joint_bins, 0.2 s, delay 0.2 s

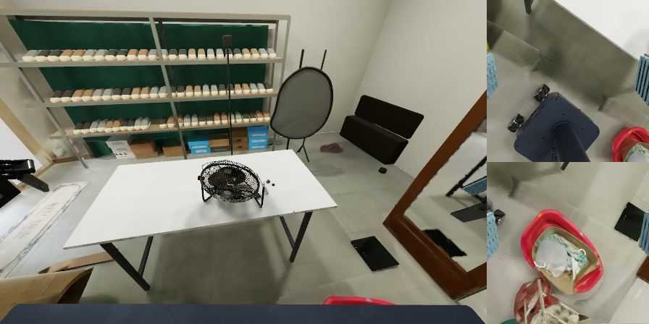R joints 51 -4 -110 101 122 -21, 352 -495 451, 30 1 -95, 62 -76 19, 84. L joints -55 -3 -110 78 -125 117, 352 497 458, 31 1 -95, 64 -74 20, 84. Torso joints 324. Base. Head 0 36. Camera 103 -1 747, 81 0 -58, 0 -100 0

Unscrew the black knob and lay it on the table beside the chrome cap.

128 128 128 128 128 128 255 128 128 128 128 128 128 255 128 136 128 127 128 128
